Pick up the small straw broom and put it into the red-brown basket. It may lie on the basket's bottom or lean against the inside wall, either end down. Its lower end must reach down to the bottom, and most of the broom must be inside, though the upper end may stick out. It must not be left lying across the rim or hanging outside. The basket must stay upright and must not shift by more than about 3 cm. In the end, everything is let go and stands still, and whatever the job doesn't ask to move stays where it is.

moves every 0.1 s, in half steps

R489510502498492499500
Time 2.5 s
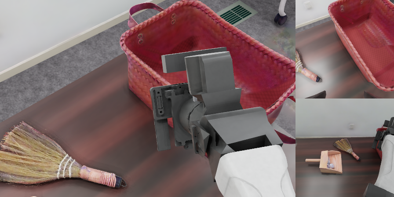C550 R520637349485570570598502520075

R478518504496486499500
R461534506492472497500
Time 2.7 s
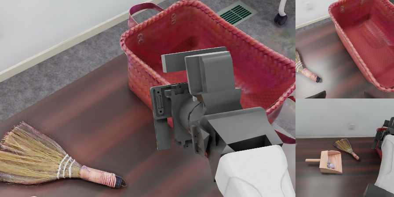C550 R520637349484570570598502521075

R444552509486460495500
R422576512480444490495
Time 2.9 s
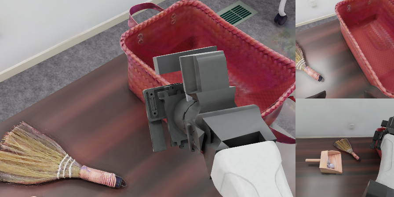C550 R516640350479571567596501529073

R409590513475434490495
R403590514477426488500
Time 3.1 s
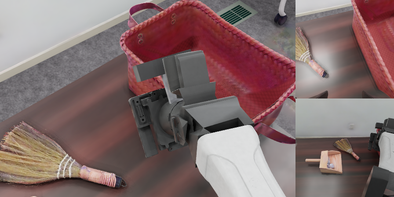C550 R509647351471577557590502543068

R403584514481422486500
R409576513483420485494
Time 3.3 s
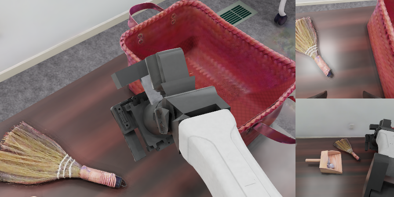C550 R502652353464580548581501558067

R414576506483418483494
R427572499483418480500
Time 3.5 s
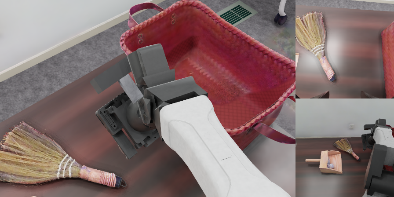C550 R495656356458582540569500573063

R439574488480418476500
R458568477479424475495
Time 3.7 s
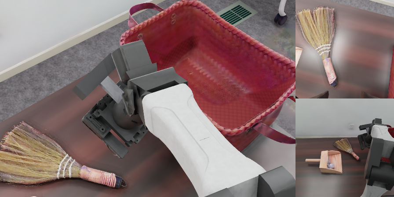C550 R490660358456584531554497584062

R470562470479430475495
R486552465479442477500
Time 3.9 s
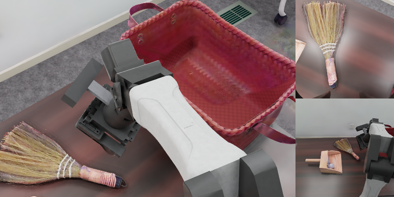C550 R487662358456587523541496591058

R494546464480452480500
R500540463482462484500
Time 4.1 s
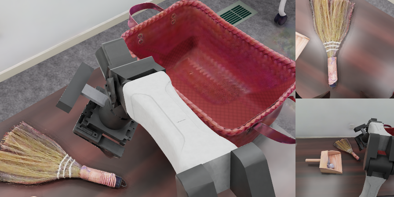C550 R486663358457588519533496594058

R501538464481470486500
R500536466483478490500
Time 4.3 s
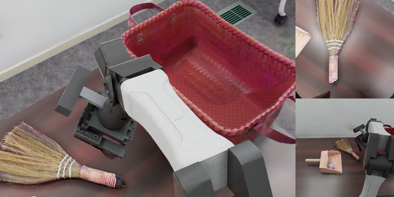C550 R486663358458589516526496596058

R501534468483484490500
R501534468483488493500
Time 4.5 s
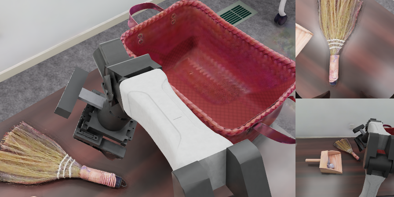C550 R486664357458590514524496597058

R501534471483492493500
R500532473483492493500
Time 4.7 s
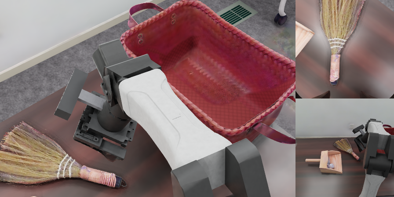C550 R487665357459590512523497597058

R500528476486494495500
R500516483490496497500
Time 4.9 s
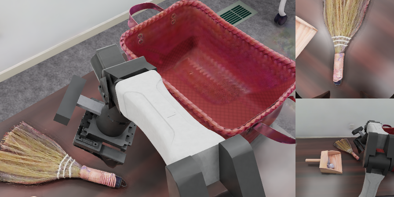C550 R486667355460592508521501598058

R501504491
hold
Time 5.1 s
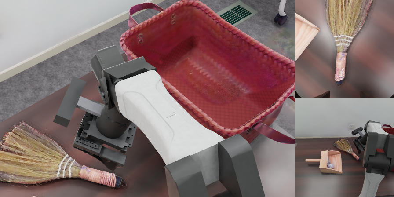C550 R486667354460592506520502598058

hold
hold
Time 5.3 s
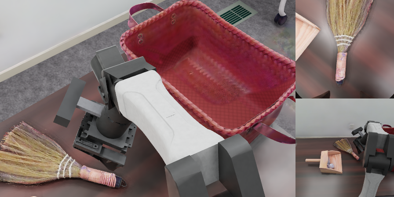C550 R486668353460592506520503598058

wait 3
R479506505502504501500
R458512507502506501500
R427524509503508502500
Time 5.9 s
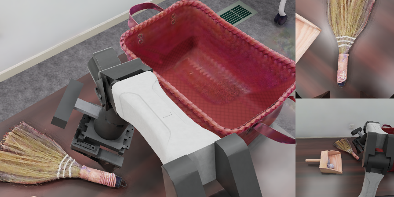C550 R484669352461592504520505598058

R405532515505512504500
R404546524509516504500
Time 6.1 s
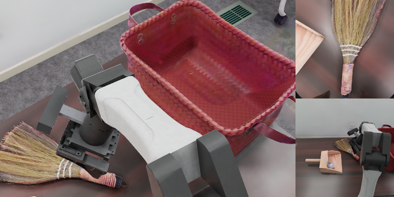C550 R476673351460592502519507598058

R410556531511518505500
R440558535512518504500
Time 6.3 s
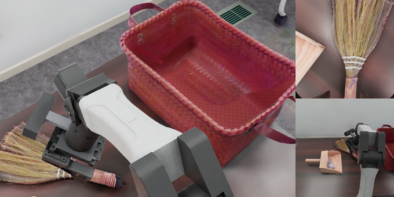C550 R469678351459591502521508597058

R462558535513516502500
R482546531513514502500
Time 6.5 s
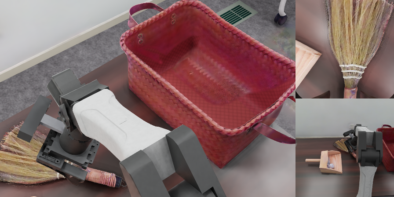C550 R467681352458591504523507597058

R494542525512512501500
R497538518508510499500
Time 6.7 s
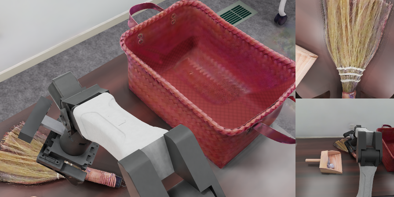C550 R466683353457590506524506597058

R501536516507508498500
R503530512507506498493
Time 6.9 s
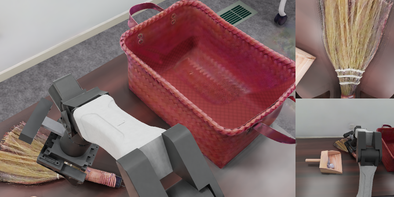C550 R466685354457590506525505597057

R503526510507506498493
R504522508505506496492
